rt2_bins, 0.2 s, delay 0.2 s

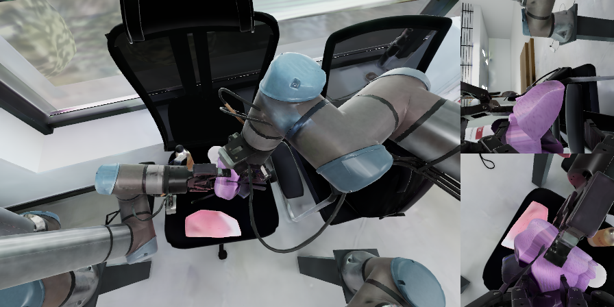R 283 -67 483, -1 17 -98, 83 56 9, 37. L 272 -28 441, 7 -96 -26, -3 26 -97, 87. Camera 88 -30 950, 47 -2 -88, -3 -100 0

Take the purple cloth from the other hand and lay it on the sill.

0 128 128 128 128 128 128 254 128 128 128 128 128 128 116
